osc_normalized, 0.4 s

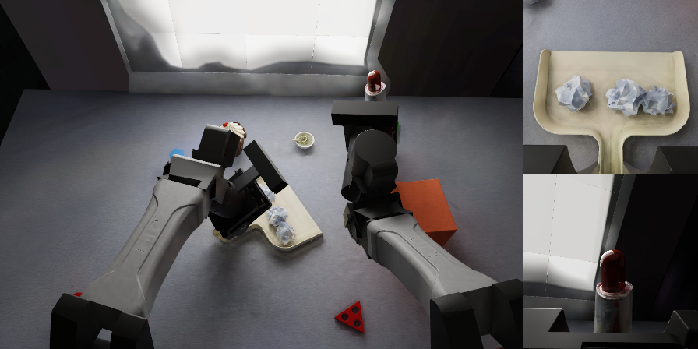R 658 -207 163, 96 -26 1, -26 -94 23, 31. L 514 47 25, 22 -42 -88, -88 -47 0, 22. Camera 154 7 771, 54 -1 -84, -3 -100 0

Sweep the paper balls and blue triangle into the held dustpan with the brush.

[-0.003, 0.001, -0.015, 0.008, 0.004, 0.000, 1.00, 0.003, 0.000, -0.008, -0.001, 0.008, 0.002, 1.00]
